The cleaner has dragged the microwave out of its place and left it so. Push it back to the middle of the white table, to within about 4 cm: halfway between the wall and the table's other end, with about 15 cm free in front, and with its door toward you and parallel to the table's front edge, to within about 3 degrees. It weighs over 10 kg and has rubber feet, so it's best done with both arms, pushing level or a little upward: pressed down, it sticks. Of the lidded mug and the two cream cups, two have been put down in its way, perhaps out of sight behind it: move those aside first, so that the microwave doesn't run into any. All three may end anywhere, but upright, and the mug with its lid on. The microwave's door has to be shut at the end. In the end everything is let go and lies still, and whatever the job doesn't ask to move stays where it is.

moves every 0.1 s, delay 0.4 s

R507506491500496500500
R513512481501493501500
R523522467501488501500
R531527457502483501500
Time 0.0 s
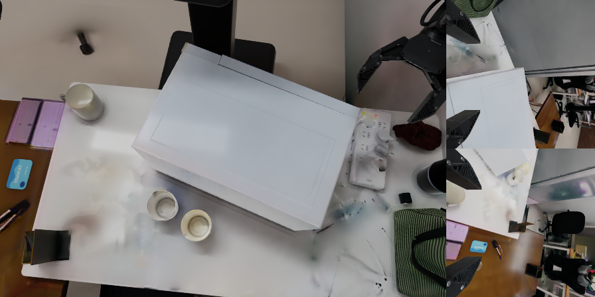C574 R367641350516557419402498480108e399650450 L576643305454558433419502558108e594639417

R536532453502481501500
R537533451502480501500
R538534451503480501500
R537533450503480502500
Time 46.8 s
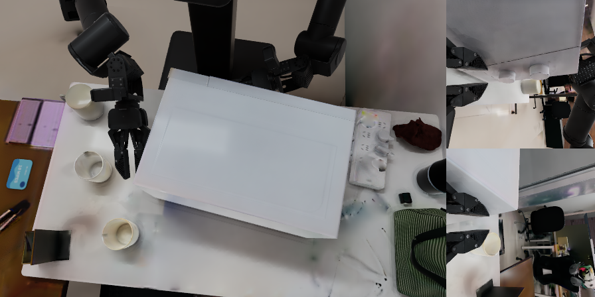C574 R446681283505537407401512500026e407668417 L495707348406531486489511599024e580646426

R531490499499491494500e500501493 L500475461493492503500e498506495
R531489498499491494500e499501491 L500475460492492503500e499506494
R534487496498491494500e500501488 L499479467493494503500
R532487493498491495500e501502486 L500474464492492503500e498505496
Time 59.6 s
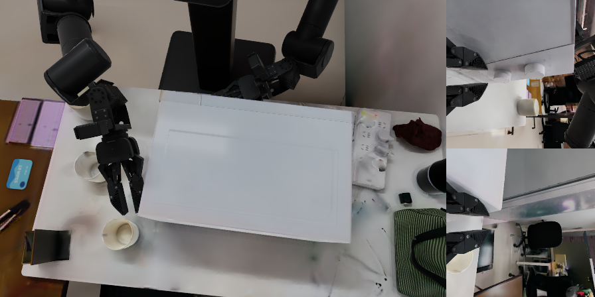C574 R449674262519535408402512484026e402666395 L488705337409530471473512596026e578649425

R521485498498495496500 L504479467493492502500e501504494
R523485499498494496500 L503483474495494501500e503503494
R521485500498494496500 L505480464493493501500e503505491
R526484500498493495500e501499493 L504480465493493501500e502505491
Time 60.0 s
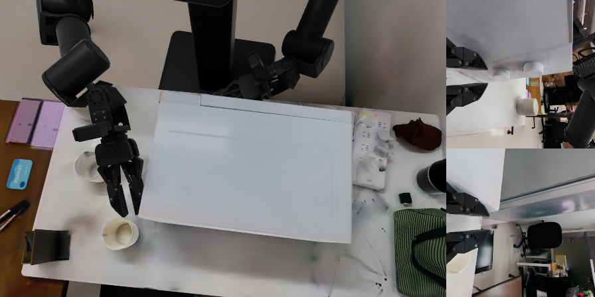C574 R449673261519535408402512484026e402665394 L488704337409530471473512596025e578649425

R522485498498495496500 L504479465493494501500e502506491
R529481497497493495500e502498489 L502481472495496501500
R522484497498495496500e500498491 L504478470494494502500e501504494
R526483499498493495500e500498492 L505477468493493502500e501504495
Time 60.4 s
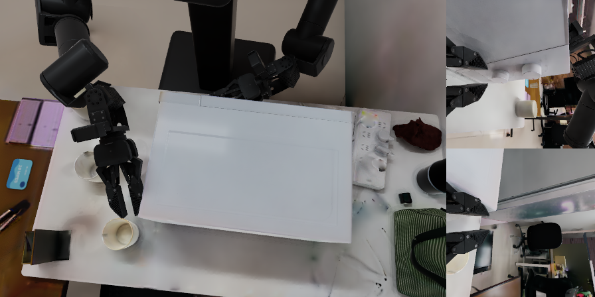C574 R449672260520535408402512484026e402665393 L488703337410530469472513595027e578648426

R522485499498494496500 L504481474494495501500
R522485500498495496500 L505479471494494502500
R524486501498494495500 L504480475494494502500
R521487501498494496500 L506478473494493502500
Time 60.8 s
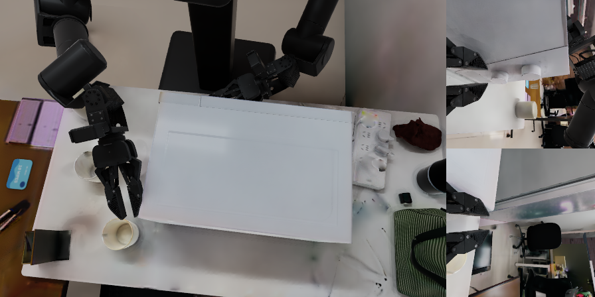C574 R449671259521535409402512483026e401665392 L488703336410530469472512595026e578648426

R528484501498493494500e503500495 L505480477494494502500e502502495
R522485501498495496500 L507479477494493502500
R521485502498495496500 L506480480495495502500
R500500500500500500500 L500500500500500500500
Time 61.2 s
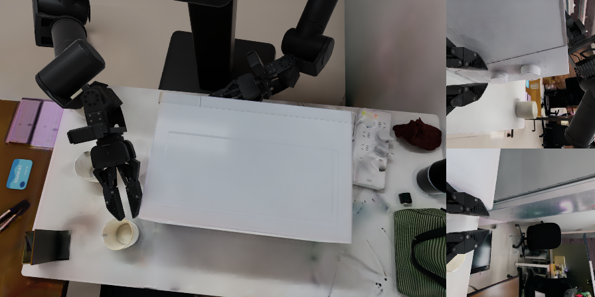C574 R449670259520535409402512483027e401664391 L487703336410530469472512595025e578648426

R500500500 L500500500500500500500
R503498500 L501498496
R503498500 L502498495
R503499500 L501499496
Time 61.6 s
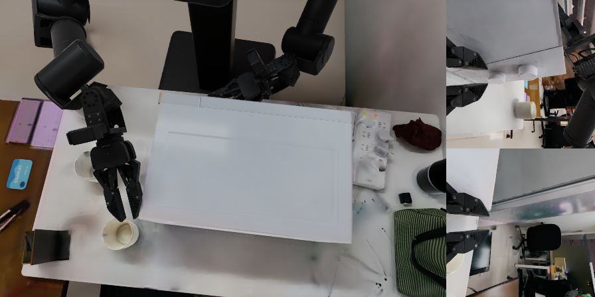C574 R449670259521535409402512482026e401664391 L488701336410530468471513595025e578648426

R503499500 L501499497
R503498500 L501499497
R503499500 L501499497
R503499500 L501499497
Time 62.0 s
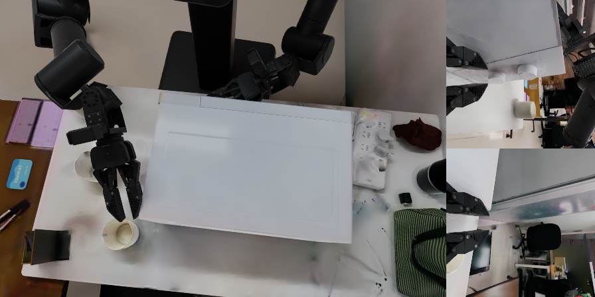C574 R449669258521535409402512482027e400664391 L487701336410530469471513595026e578647427

R503499501 L501499497
R503499501 L501499497
R503499500 L501499497
R493497502 L502497507
R482496503 L503496517
R464490507500500500533 L507491535500500500533
R449488510500501501533 L511487548501500500533
R445483512500501501524 L514485552502501499524
R448483514500502502508e479490520 L515483550502501499508
R459486511e488494515 L512486537
R471491509 L508492528
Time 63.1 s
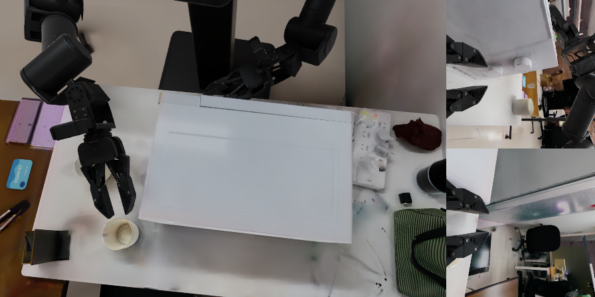C574 R442666261524534409403514480043e396662393 L490697344410528467470515594043e580641432

R484497505 L504496514
R491500501 L501500506
R496503501
R496503501
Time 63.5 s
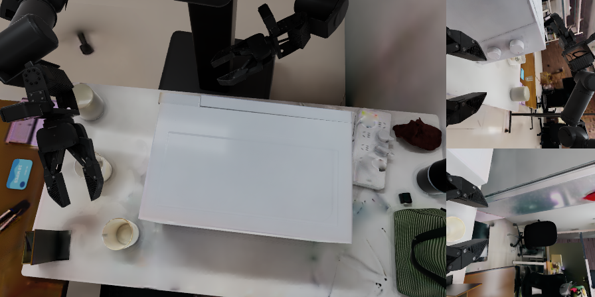C574 R425659266523534409403513481059e388659400 L495691361410529468470514595059e582625441

R496503501
R496502500
R496501500
R497501500
hold
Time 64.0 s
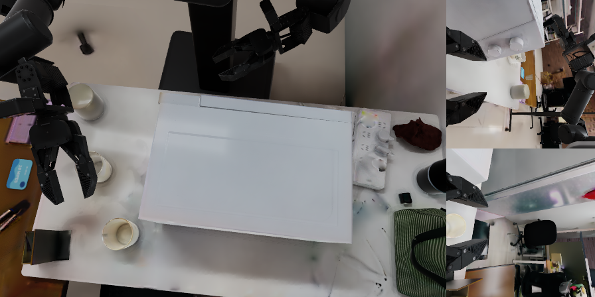C574 R424658266522534409403513481059e387658401 L496691362410530468470513595059e583622442

hold
hold
hold
hold
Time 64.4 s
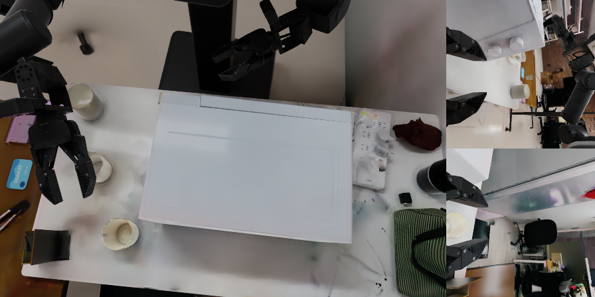C574 R423658266522534409403512481059e387658401 L496691362410530468471513595059e583622442

hold
hold
hold
hold
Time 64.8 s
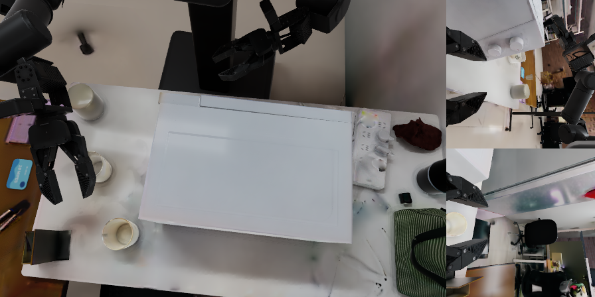C574 R423659266522534409402512481059e387658401 L496691362410530468471513595059e583622442

hold
hold
hold
hold
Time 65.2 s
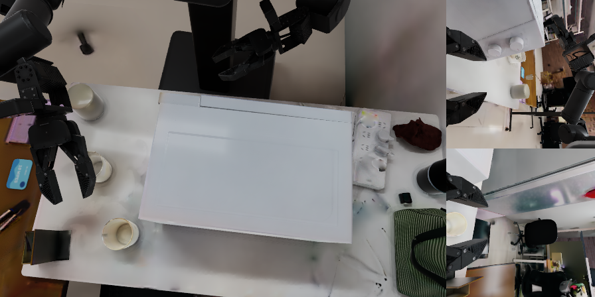C574 R423659266522534409402512481059e387658401 L496691362410530468471513595059e583622442

hold
hold
hold
hold
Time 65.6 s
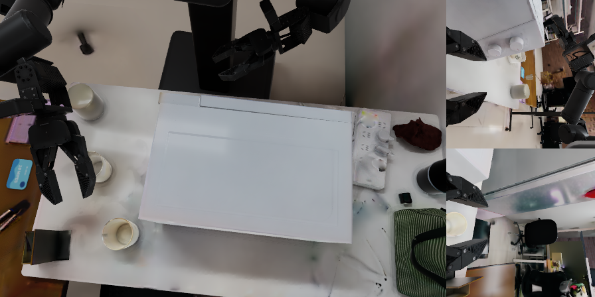C574 R423659266522534409402512481059e387658401 L496691362410530468471513595059e583622442

done
